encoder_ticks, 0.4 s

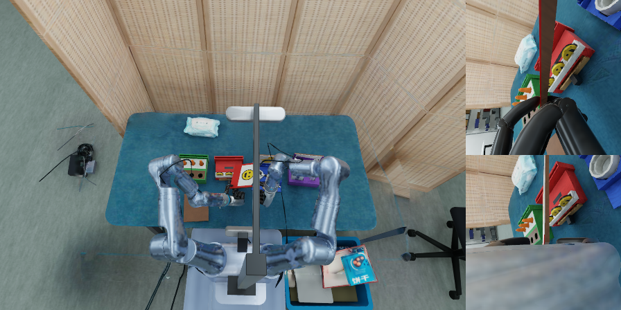R joints 93 -59 21 -99 120 55 3, 322 -61 192, 66 58 -48, -26 -42 -87, 32, tips -8 96 116, -25 121 141, -25 80 84, -39 82 69, -57 80 62. L joints -90 -74 1 -119 -1 32 191, 347 44 131, 86 30 -41, -27 -42 -87, 6, tips 22 96 106, 53 104 134, 46 80 85, 53 84 62, 67 80 48. Camera -134 30 1366, 47 1 -88, 3 -100 0
3107,1375,2292,917,3417,2672,2087,32,-8,96,116,-25,121,141,-25,80,84,-39,82,69,-57,80,62,1023,1209,2058,690,2035,2412,4224,6,22,96,106,53,104,134,46,80,85,53,84,62,67,80,48

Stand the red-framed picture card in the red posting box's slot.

3108,1352,2287,933,3404,2661,2092,31,-8,96,116,-25,121,141,-25,80,84,-39,82,69,-57,80,62,1022,1209,2060,691,2034,2412,4224,0,22,96,106,53,104,134,46,80,85,53,84,62,67,80,48
